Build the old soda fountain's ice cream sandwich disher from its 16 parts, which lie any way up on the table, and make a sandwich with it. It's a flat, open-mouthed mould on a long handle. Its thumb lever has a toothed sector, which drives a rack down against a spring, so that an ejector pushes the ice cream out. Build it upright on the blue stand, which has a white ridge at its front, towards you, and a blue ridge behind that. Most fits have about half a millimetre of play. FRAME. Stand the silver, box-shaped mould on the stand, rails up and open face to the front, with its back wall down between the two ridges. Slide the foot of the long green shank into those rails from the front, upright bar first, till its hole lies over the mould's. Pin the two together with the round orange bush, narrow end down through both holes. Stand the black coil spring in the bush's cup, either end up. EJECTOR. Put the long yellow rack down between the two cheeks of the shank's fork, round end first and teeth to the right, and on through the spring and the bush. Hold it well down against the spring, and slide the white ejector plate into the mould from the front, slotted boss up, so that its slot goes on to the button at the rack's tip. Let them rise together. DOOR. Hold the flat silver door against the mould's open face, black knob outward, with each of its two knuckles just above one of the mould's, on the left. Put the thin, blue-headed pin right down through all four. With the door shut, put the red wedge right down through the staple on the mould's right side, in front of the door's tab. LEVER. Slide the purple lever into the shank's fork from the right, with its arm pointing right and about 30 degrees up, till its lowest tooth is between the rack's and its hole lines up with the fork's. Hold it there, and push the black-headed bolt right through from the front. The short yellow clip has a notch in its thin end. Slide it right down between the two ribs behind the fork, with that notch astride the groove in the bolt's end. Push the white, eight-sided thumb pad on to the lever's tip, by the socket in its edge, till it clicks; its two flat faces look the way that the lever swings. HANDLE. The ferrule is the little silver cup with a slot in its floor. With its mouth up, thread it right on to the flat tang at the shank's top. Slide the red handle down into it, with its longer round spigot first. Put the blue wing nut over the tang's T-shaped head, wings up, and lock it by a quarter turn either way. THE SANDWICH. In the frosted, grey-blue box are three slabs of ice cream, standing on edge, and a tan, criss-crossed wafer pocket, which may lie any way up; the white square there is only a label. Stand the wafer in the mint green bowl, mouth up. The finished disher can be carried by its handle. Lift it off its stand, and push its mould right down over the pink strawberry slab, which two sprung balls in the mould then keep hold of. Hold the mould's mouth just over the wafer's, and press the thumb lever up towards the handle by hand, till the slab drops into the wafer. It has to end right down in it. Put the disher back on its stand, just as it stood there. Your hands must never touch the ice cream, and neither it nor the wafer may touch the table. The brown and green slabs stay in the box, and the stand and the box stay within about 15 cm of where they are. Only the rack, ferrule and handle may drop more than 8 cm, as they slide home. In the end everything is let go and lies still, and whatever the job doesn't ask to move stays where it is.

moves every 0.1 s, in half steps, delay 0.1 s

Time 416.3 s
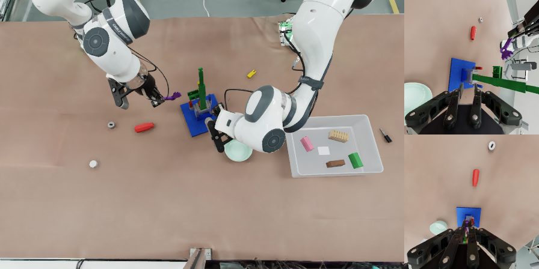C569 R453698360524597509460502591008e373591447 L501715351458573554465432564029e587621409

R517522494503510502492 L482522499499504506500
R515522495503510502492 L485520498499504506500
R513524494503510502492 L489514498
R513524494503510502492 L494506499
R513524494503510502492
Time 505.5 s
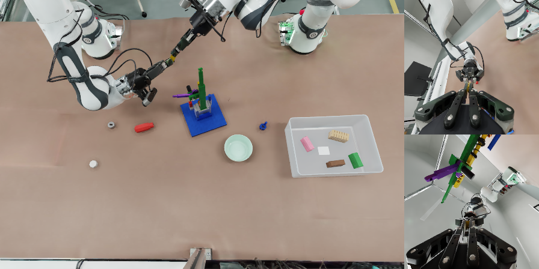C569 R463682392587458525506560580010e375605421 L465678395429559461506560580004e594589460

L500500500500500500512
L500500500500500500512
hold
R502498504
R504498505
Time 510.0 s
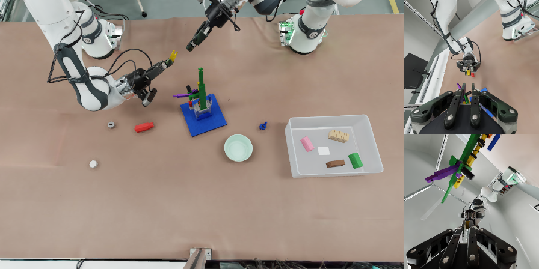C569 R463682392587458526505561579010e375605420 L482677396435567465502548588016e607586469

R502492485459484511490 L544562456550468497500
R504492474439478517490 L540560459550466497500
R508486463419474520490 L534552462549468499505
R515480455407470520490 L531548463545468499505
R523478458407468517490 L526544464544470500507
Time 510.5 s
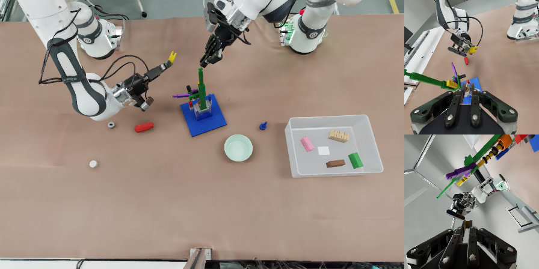C569 R461682389584479550491585551010e374604422 L493690390444579476486520597020e608586467

R528480461409468513490 L522544467542470499500
R531486463414470508490 L522546467544470500500
R530492464421472504490 L520550466544470500500
R532498461418470501490 L521554464548466501500
R533498457415468499490 L521558461551464500500
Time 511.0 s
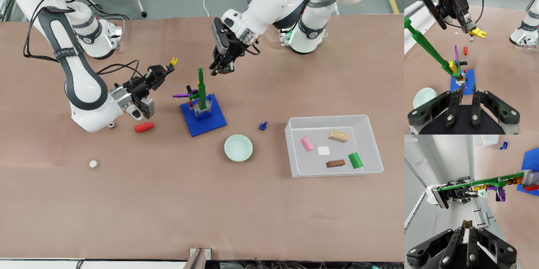C569 R465679381571517568481598495010e375601426 L502697388447584489470494595023e608586465

R538498451407464496490 L521560461554462499505
R543498446402460493490 L521560461556460500505
R547498448401460491490 L518558462557460501506
R547500451404458490490 L515556462557460501500
R544502461416462490490 L511554462557460501500
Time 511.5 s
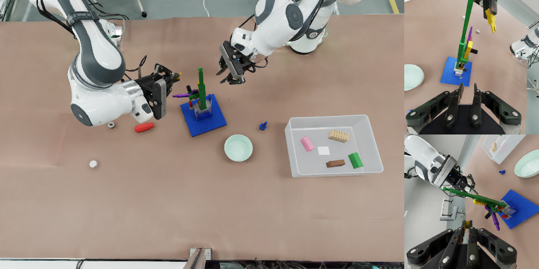C569 R470681371556557561494575435010e379601429 L509705386447584507451463579028e606587459

R542502469426466491490 L508552463559460502500
R535504476438472491490 L503552463565456504500
R532506482447476492490 L501554459571454505500
R526506487456478492490 L496554456575452507500
R523506493460482493490 L491554453577452508500
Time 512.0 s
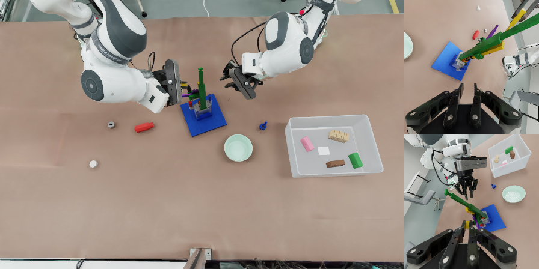C569 R476683364548577543513541410010e381599433 L512710385438574526439433543028e602590449

R522506499465484493490 L484552451574456509500
R520506505466484494490 L479550453569460508500
R518506508468486495490 L480546456556468507500
R518506508471486494490 L482542459546474504500
R517506510473488495490 L485538466534482501500
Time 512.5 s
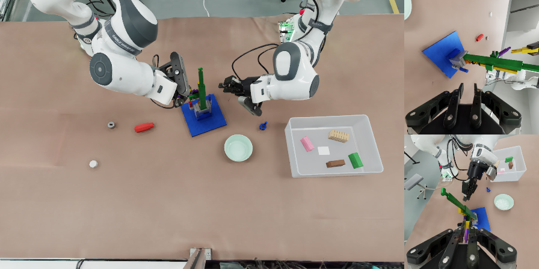C569 R480686360546583530525520405010e382598436 L509713381424554536442418500028e598595437

R517506510473488495490 L489534471527486497500
R515506514475490495490 L495532474519490495500
R512506519477490496490 L498532476515492495500
R505506526483492497490 L500532477513494494500
R501506531488496497490 L502532480510494494500
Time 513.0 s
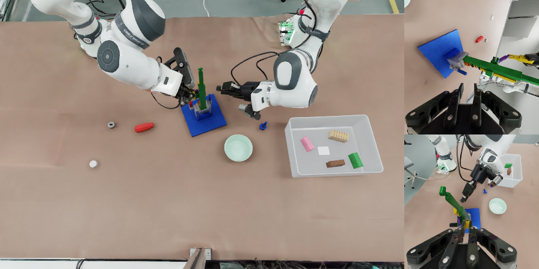C569 R482688359546587520534504406010e382597438 L507713379421549537445417491028e597597433

R497502533495498497490 L503534479509494493500
R495500532 L504534481509496493500
R496498530 L504536481510496492500
R499496525 L504536481510496492500
R500494523 L504536481508496491500
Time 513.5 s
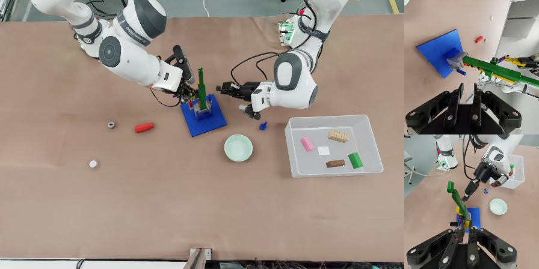C569 R481690361546587519536502407010e381596440 L507713379421548537445417490028e597597432

R504492521 L505536480507496492500
R504492521 L505536480507496492500
R505492519 L505536480507496492500
R505492519 L505536480507496492500
R505492519 L505536480507496492500
R505492519 L503534483507498492500
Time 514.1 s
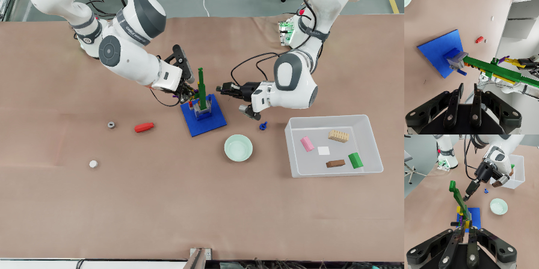C569 R481690362546587519536501407010e380595441 L507714378421548537444418488028e596598432

R505492519 L502526489504498493500
R504492516 L499516495
R502494513 L500506500
R500496507
hold
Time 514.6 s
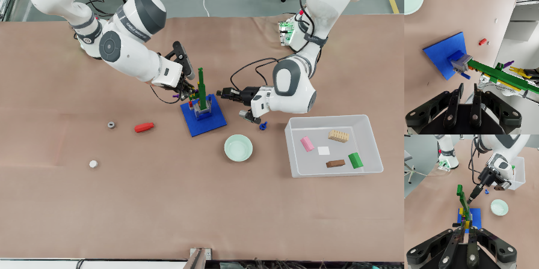C569 R481689364546587518536500407010e380595442 L507717377421549537443419486028e595600429

hold
R504500498
R505498499
R505498499
R505498499
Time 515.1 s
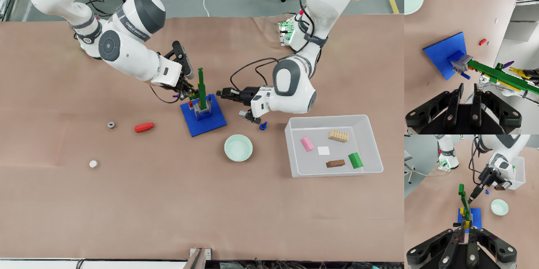C569 R481689364546587518536500407010e379594442 L507717377421549537443419485028e595600429

R505498499
R505498499
R505498499 L503498502
R505498499 L503498502
R504498498 L505498503
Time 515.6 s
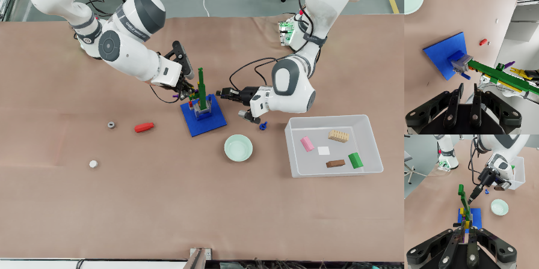C569 R481689364546587518535501406010e379594442 L507718377421550537442420486028e595600429

R503500499 L503496502
L503496502
L503496502
L503496502
L502498504
L502498504
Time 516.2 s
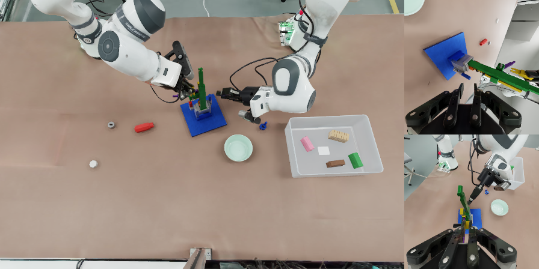C569 R481689364547586518535501406010e379594442 L507718377422550537442420486028e595600429

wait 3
R501504498
R501506498
R500508500
R500512500
R500516500
R500520500
R500520500498500499490
R499520502
R499518502
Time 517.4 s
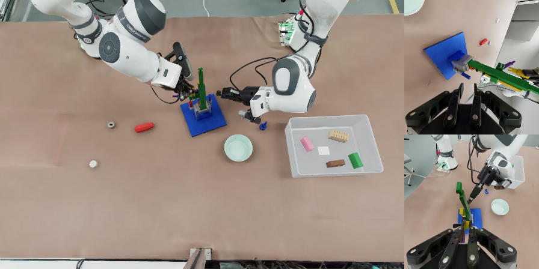C569 R481691364547586518533501406010e380594442 L507718377422550537442420486028e595599430

R499514502
R500512500
R500510500
R500508500498494496490
R502506501498494496490
